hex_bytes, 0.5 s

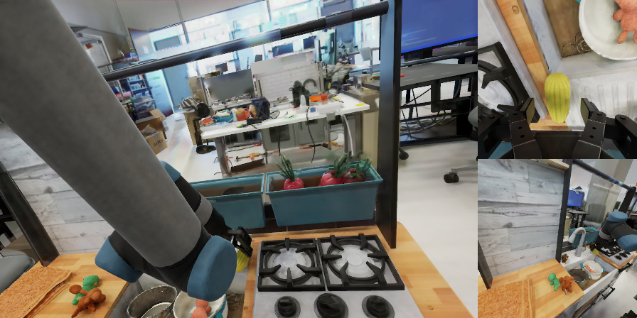R -94 419 443, 34 91 23, -88 22 42, 58. Camera 625, -8 38 92, 98 21 0

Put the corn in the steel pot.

8017FF839800800800C9A
